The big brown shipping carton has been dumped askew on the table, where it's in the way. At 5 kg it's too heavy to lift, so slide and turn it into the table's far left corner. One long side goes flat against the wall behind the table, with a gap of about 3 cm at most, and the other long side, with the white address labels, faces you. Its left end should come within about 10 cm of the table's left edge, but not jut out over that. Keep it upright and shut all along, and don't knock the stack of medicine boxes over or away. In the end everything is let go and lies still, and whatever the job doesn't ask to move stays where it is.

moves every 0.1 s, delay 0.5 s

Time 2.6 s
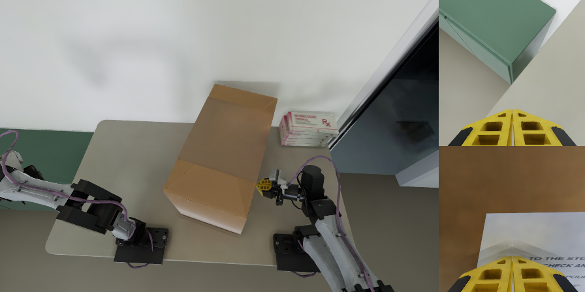C558 R534689324408527529530501595000 L340678327461577550580500560000

R496493506505500501500 L496495502503500501500
R496493506505500501500 L496495502503500501500
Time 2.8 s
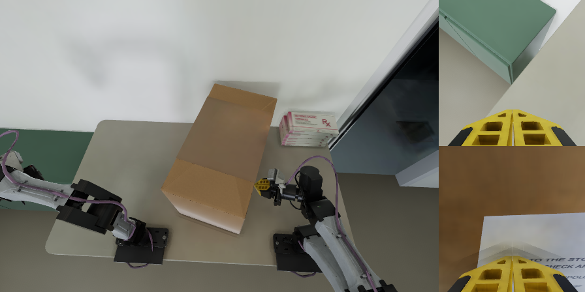C558 R533689324408527530532503595000 L340678327461577550580500561000

R496493506505500501500 L496495502503500501500
R496493506505500501500 L496495503503500501500
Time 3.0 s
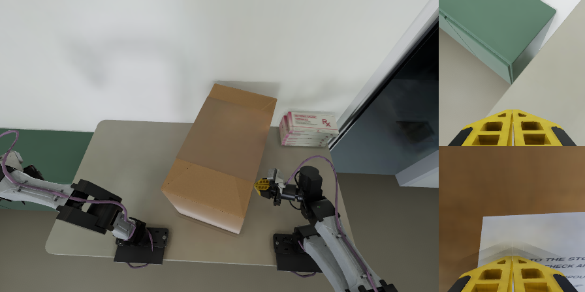C558 R533689324408527530532504595000 L340678327461577550580500561000

R496493506505500501500 L496495503503500501500
R496493506505500501500 L496495502503500501500
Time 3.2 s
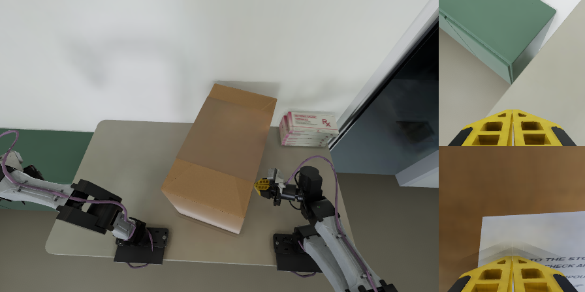C558 R533689324408527530532505595000 L340678327461577550580500561000

R496493506505500501500 L497495502503501501500
R496493506505500501500 L497495502503501501500
R496493506506500501500 L496495502503501501500
R496493506506500501500 L496496502
R496493506506500501500 L496496502
R496493506505500501500 L496496502
R496493506506500501500 L496496502
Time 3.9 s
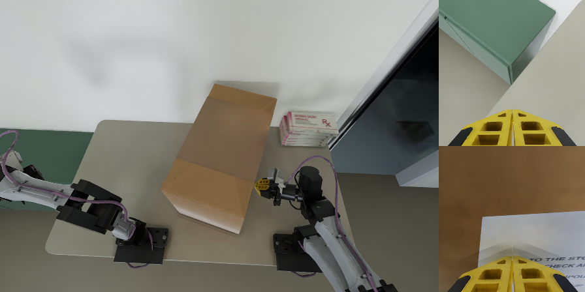C558 R533689324408527530532505595000 L340678327461577551580500561000

R496493506506500501500 L496496502
R496493506506500501500 L497496501
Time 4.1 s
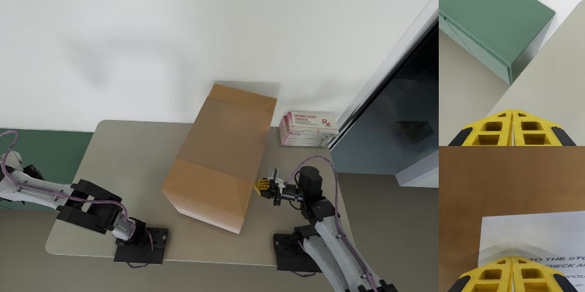C558 R533689324408527530532505595000 L340678328462577551580500561000

R496493506506500501500 L498496501
R496493506506500501500 L499497501
R496493506506500501500 L499498500
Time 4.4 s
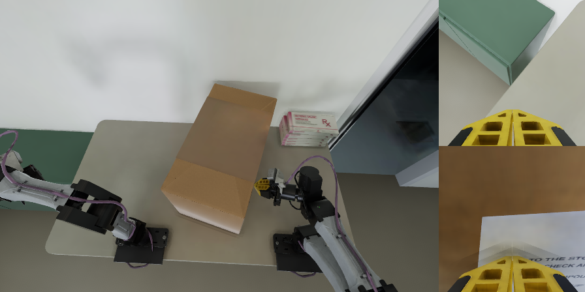C558 R533689324408527530532505595000 L340678328462577551580499560000

R496493506506500501500 L499498500
R496493506506500501500
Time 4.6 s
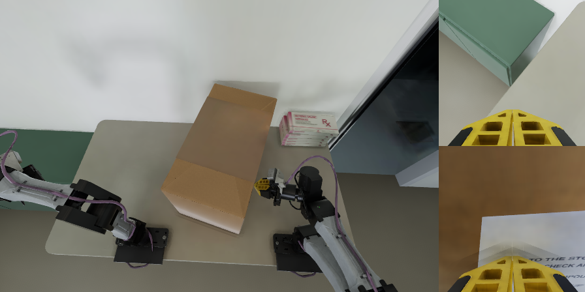C558 R533689324408527530532505595000 L339678328462576552580499560000

R491491502507500502500
R485488498508500503500
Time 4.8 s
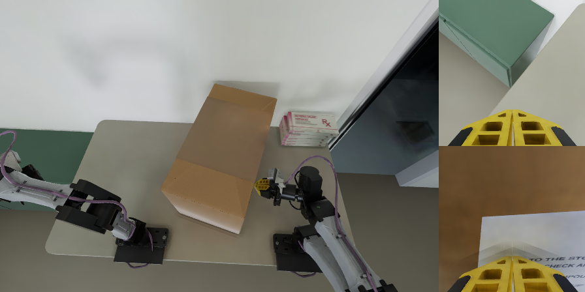C558 R533689324408527530532505595000 L339678328461576553580499560000

R481486495509500504500
R479484492509498505500
R477481489508496506500
R475479486508495507500
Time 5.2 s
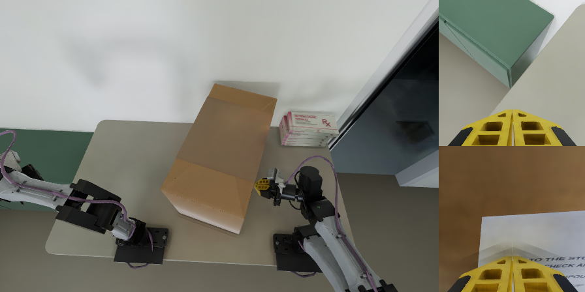C558 R533689324408527530532505595000 L339677328461576553580499560000

R473476484508494508500
R472476482508493510500
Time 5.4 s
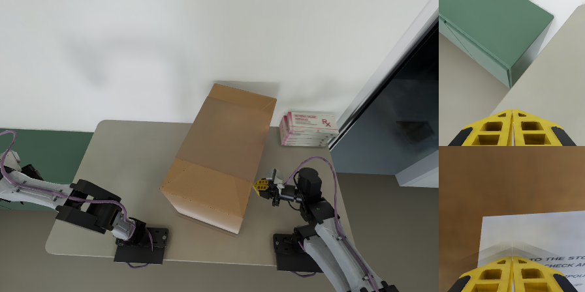C558 R532689324409527532535503594000 L339677328461575553580499560000

R469475482507494511500
R466475483507495512500
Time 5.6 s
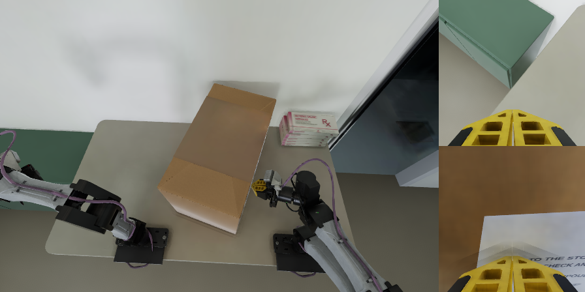C558 R530689324410527535537501593000 L339677328461575553580499560000

R464473483506496512500
R464472484505497513500
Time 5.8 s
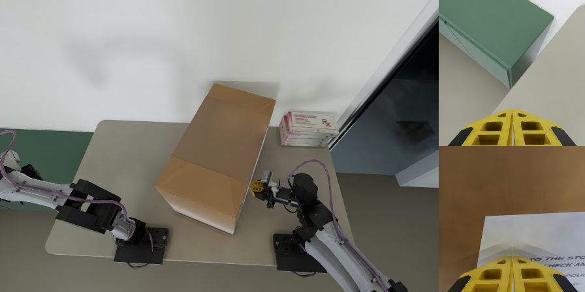C558 R528689324411527538539500592000 L339677328461575553580499560000

R463472485504498513500
R462472486504498514500
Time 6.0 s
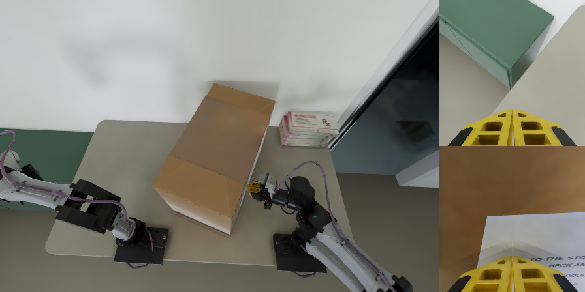C558 R525689323412526540542499591000 L339677328461575553580499560000

R462469487503499515500
R461466488503499515500
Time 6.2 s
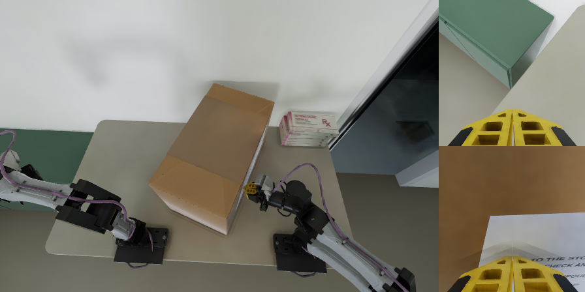C558 R522689322414525543544498590000 L339677328461575553580499560000

R454464488502501516500
R454462489501500516500
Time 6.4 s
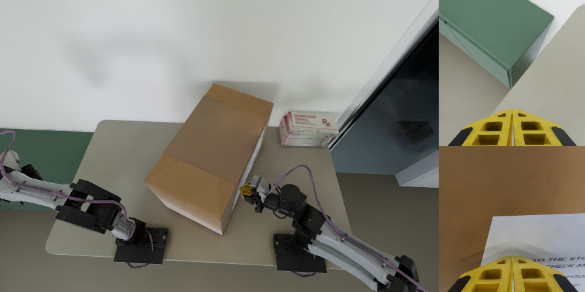C558 R519689321415525546547498588000 L339677328461575553580499560000

R450460491501503517500
R450461491500501518500
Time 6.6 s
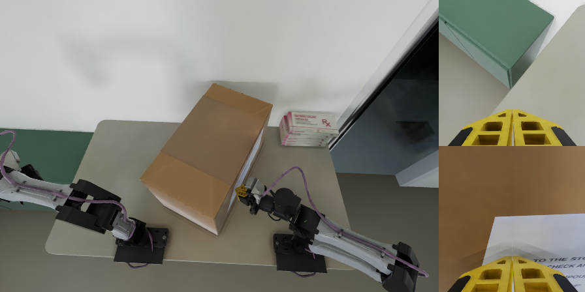C558 R516690320416524549550498587000 L339677328461575553580499560000

R443461490500503519500
R435463492499506518500
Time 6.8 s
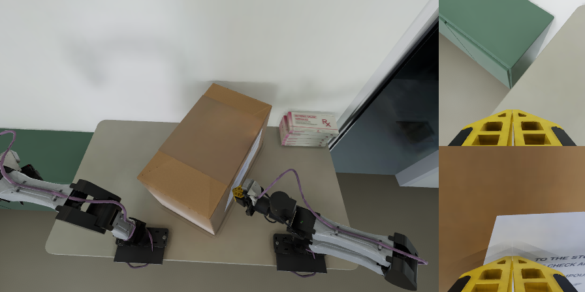C558 R512690320418524552553498585000 L339677328461575553580499560000

R442463493499503519500
R438460497499506520500
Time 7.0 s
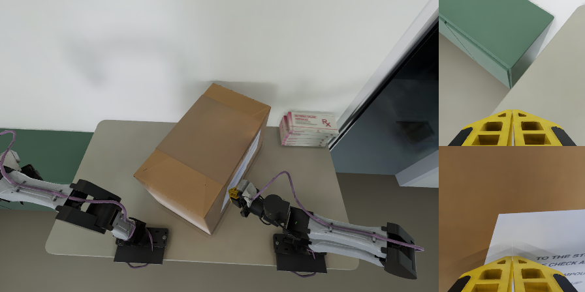C558 R509691319420525555557498582000 L339677328461575553580499560000

R437459494499501520500
R437458494500501520500
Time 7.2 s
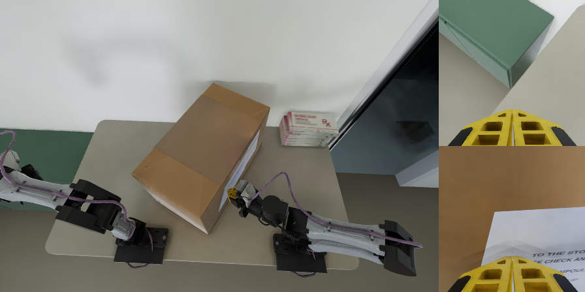C558 R506690320423524559560498580000 L339677328461575553580499560000

R435459495499499522500
R433451497500499523500
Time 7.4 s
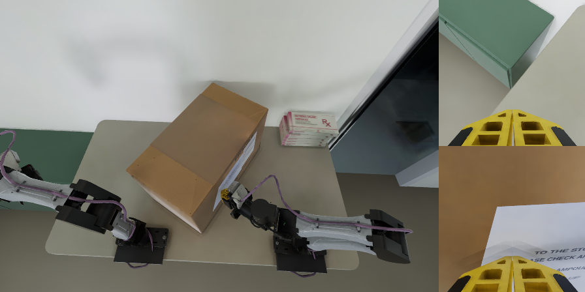C558 R503692319426526562563497578000 L339677328461575553580499560000

R442459498499498521500
R436455506500502521500
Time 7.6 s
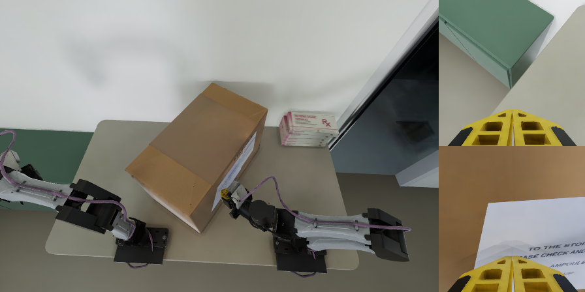C558 R501692320428527565566496575000 L339677328461575553580499560000

R439452509500500522500
R438449509500499523500
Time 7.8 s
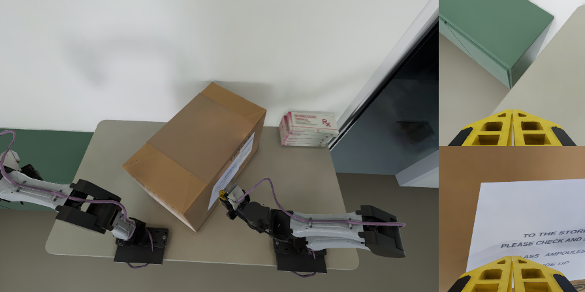C558 R501694320430528566567495574000 L339677328461575553580499560000

R442449508501500523500
R451443507501497526500
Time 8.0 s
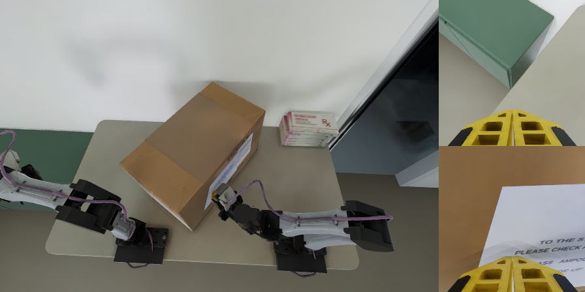C558 R494694320433528568570495571000 L339677328461575553580499560000

R450438508501498527500
R461440507501496527500
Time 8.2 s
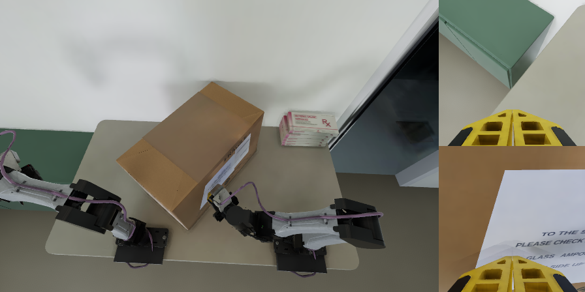C558 R491696320434530569571494570000 L339677328461575553580499560000

R460437507501497528500
R457443511502499527500
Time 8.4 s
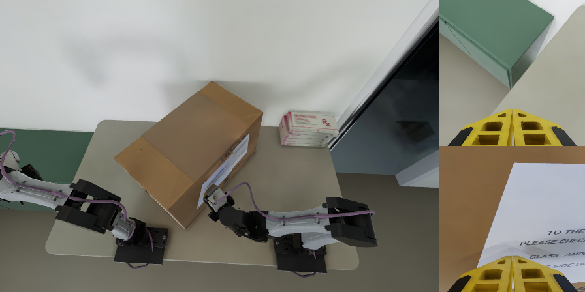C558 R488698320436532570572491569000 L339677328461575553580499560000

R448446516502500526500
R450446516502500526500
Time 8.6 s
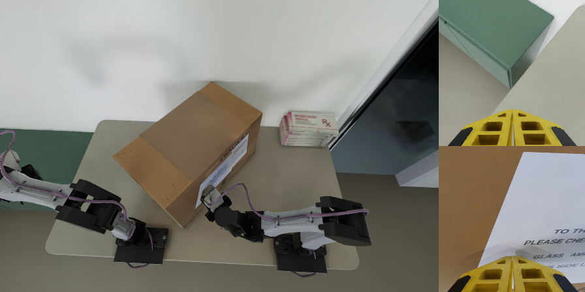C558 R486699320437533571572491569000 L339677328461575553580499560000

R447447521502501525500
R455446522502501526500
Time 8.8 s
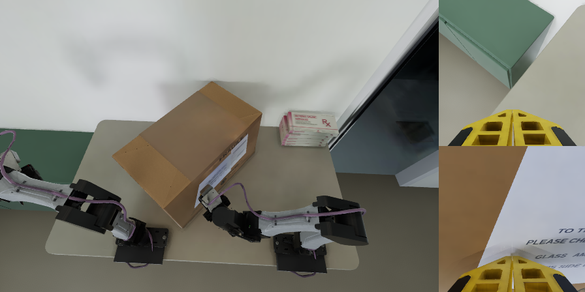C558 R484699320438533571573490568000 L339677328461575553580499560000

R455443520502500526500
R454444524502501526500
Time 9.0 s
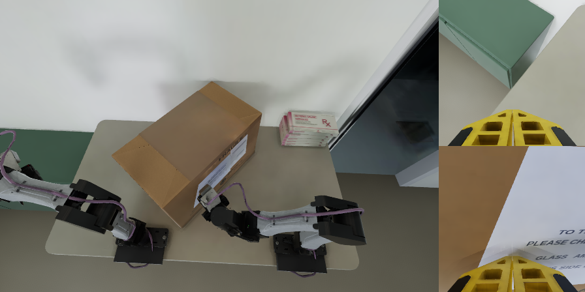C558 R482699321439533572573490567000 L339677328461575553580499560000

R455444524502501526500
R450445529502502525500
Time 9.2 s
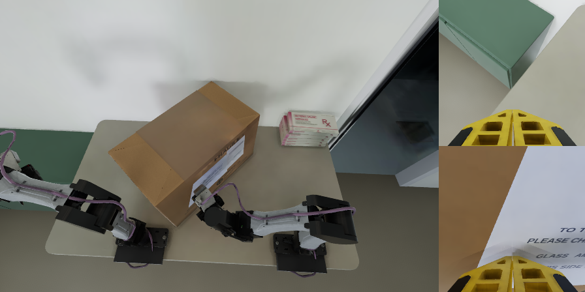C558 R479699321439533572573490567000 L339677328461575553580499560000

R461447526502502525500
R460451531503504523500
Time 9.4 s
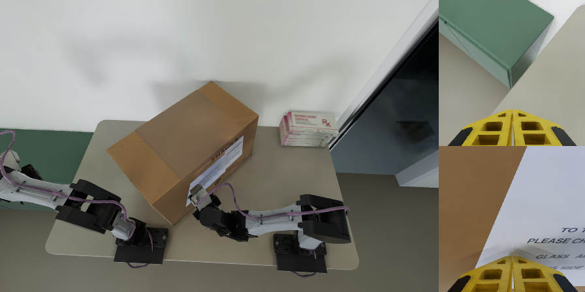C558 R476700322440533573575489566000 L339677328461575553580499560000

R458454537503507523500
R452456543503509522500
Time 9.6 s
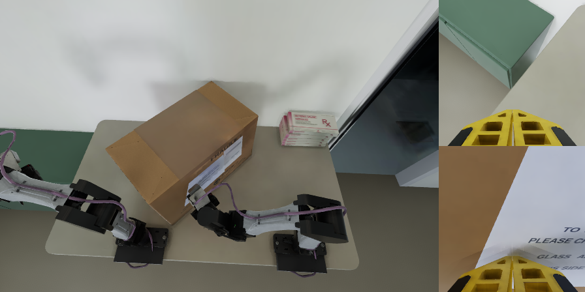C558 R473700322441533573575489565000 L339677328461575553580499560000

R461456540503507522500
R464451545503508523500
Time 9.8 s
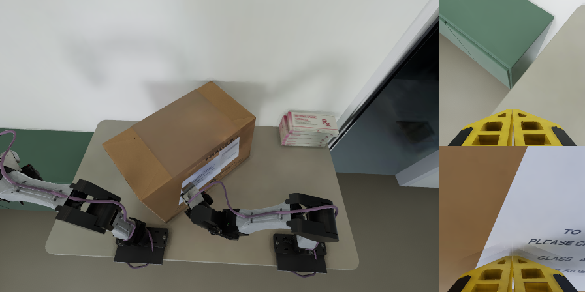C558 R469700323440533573575490566000 L339677328461575553580499560000

R464448538503507524500
R468440542503507527500
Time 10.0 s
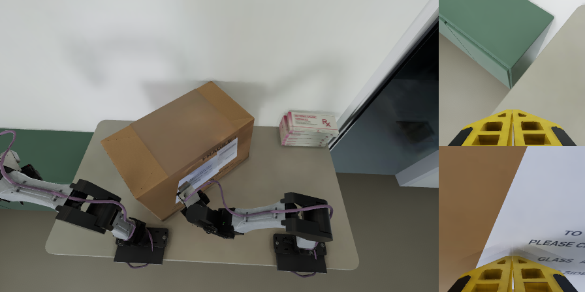C558 R465700324441533573575490565000 L339677328461575553580499560000

R463432539504506529500
R472433538504506529500
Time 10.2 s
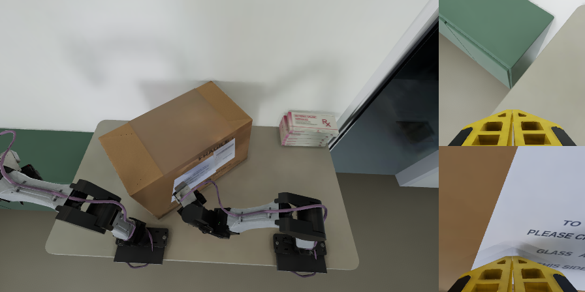C558 R463702325441534573575490565000 L339677328461575553580499560000

R469428534505505530500
R477433528505505530500
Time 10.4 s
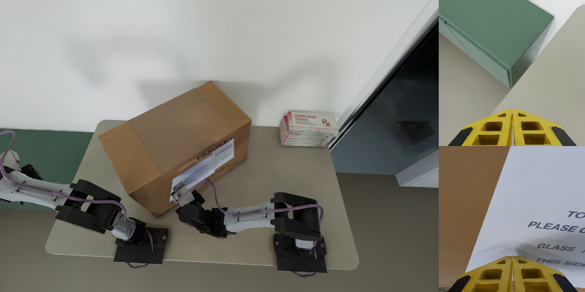C558 R462704325443536574575487564000 L339677328461575553580499560000

R479434527505505530500
R479435527506505530500
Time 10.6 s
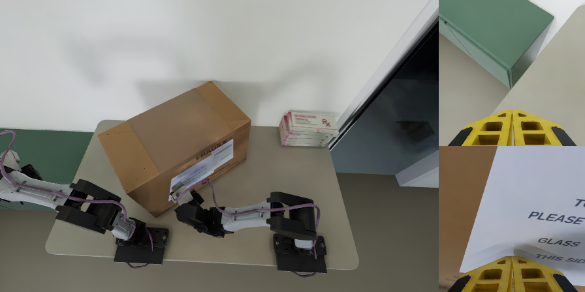C558 R461705326444537574576487564000 L339677328461575553580499560000

R479437527506505530500
R479438527506505530500
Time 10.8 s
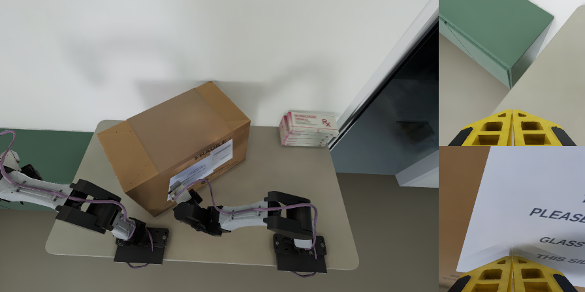C558 R459707327445538574576486564000 L339677328461575553580499560000

R469441536506507529500
R469443536506507529500
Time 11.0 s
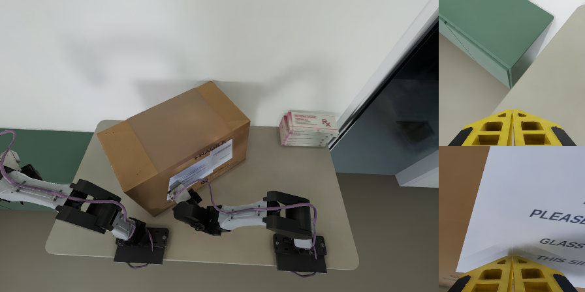C558 R459707327445539574576486564000 L339677328461575553580499560000

R471444535505506529500
R468447541505507528500
R462448548505509527500
R465448547505508526500
R474448543504507526500
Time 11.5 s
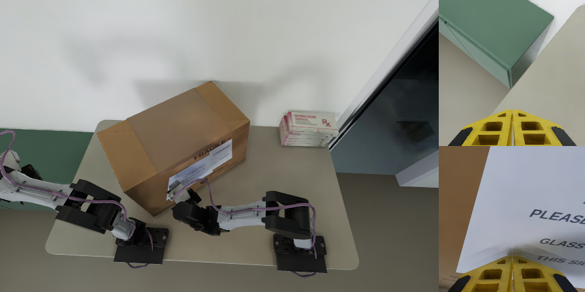C558 R458707328446538575577486563000 L339677328461575553580499560000

R478452546504508524500
R474455553505511522500
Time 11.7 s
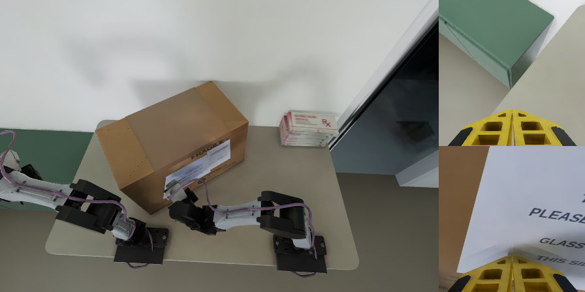C558 R455707329446536576577487562000 L339677328461575553580499560000

R475454552505510522500
R475457558505511522500
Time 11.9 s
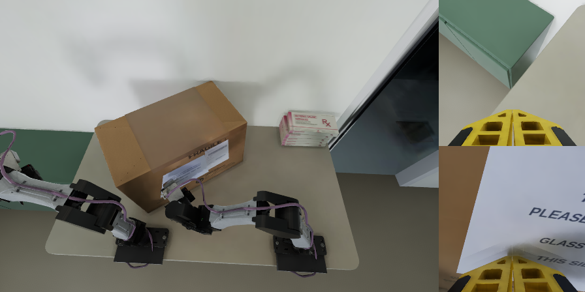C558 R451707331447535577579487560000 L339677328461575553580499560000

R479451565505512523500
R478449557505510524500
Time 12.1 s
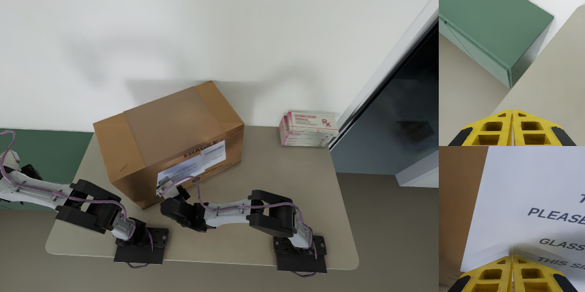C558 R448707332446534577579489561000 L339677328461575553580499560000

R483451558505509523500
R487452557505510523500
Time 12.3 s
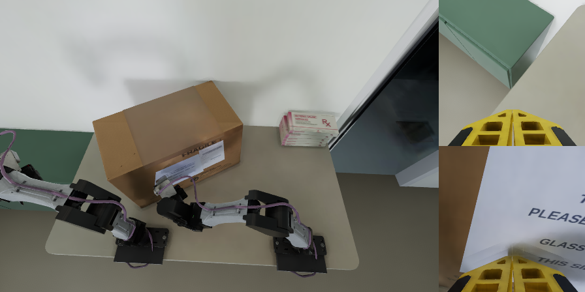C558 R445707333447534578580489559000 L339677328461575553580499560000

R489452553505509523500
R490453558505510522500
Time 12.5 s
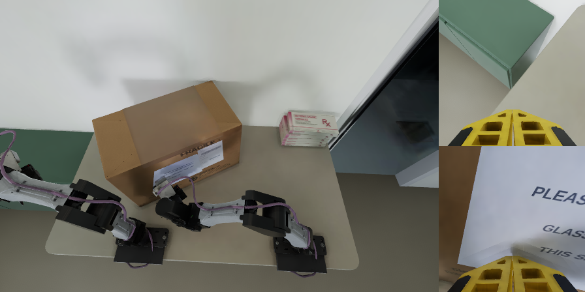C558 R443709334449535579581488558000 L339677328461575553580499560000

R494453555505510521500
R496454554505510521500
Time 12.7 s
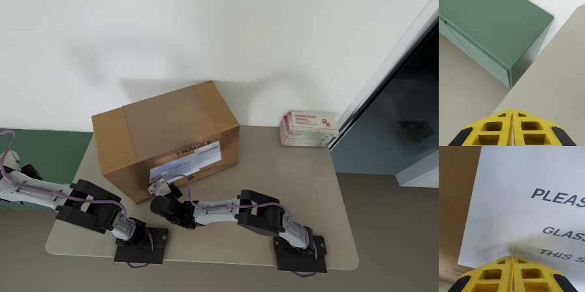C558 R441709336449534579581488557000 L339677328461575553580499560000

R499454552505509522500
R497457558506511521500
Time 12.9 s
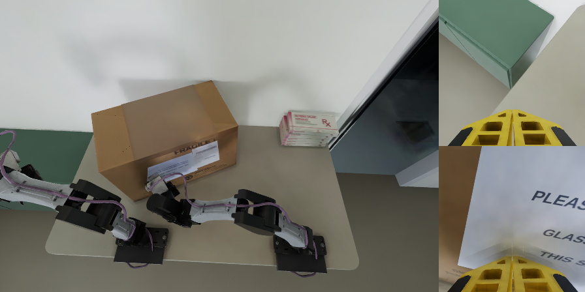C558 R438709338450534580582488556000 L339677328461575553580499560000

R497458558506511521500
R496460563506512521500
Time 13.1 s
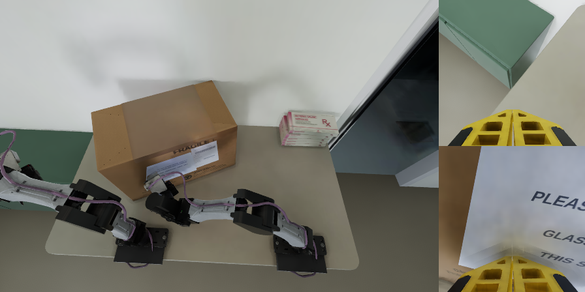C558 R436709339451534580582488556000 L339677328461575553580499560000

R500460559505511520500
R500462562505511519500
